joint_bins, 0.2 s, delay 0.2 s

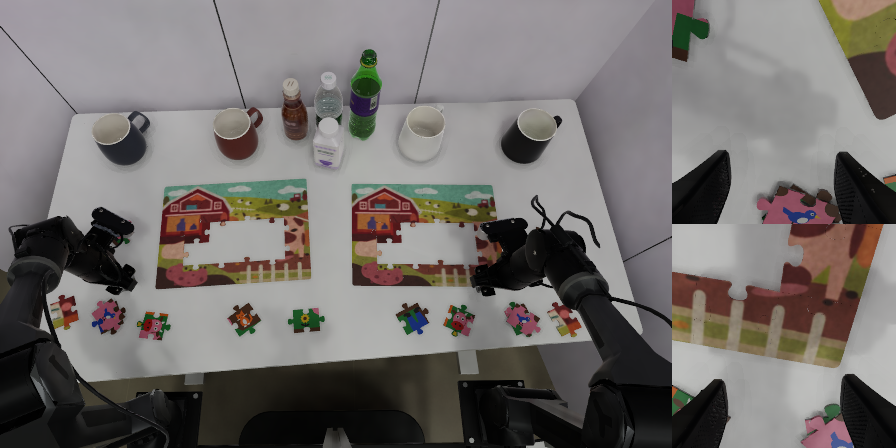R joints -6 80 -40 0 52 -15, 221 -318 49, 5 3 -100, 18 -98 -2, 61. L joints 22 87 -51 1 54 47, 250 404 45, 3 3 -100, -48 -88 -4, 57. Camera 11 -3 848, 39 -2 -92, -3 -100 1

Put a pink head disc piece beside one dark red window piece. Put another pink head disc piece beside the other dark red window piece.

67 132 127 140 129 51 157 165 130 129 119 124 118 152
